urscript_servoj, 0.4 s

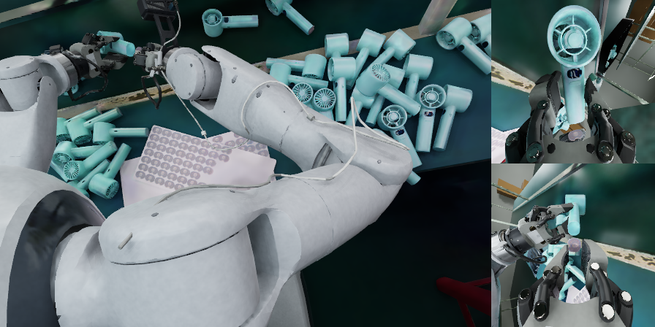R joints -61 -45 40 -104 3 12 14, 462 -56 185, 62 68 -41, 24 -65 -72, 18. L joints 71 -102 -82 -86 16 47 -26, 533 29 144, 64 -45 -63, 63 -17 76, 31. Camera 12 -343 800, 24 14 -96, -15 -97 -18
servoj([-1.0613, -0.7857, 0.7019, -1.8095, 0.0556, 0.2098, 0.2447]) # right
rq_move(217) # right
servoj([1.2325, -1.7849, -1.4383, -1.4937, 0.2792, 0.8147, -0.4542]) # left
rq_move(190) # left

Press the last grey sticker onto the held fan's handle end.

servoj([-1.0450, -0.8117, 0.6929, -1.7832, 0.0463, 0.2120, 0.2486]) # right
rq_move(223) # right
rq_move(235) # left
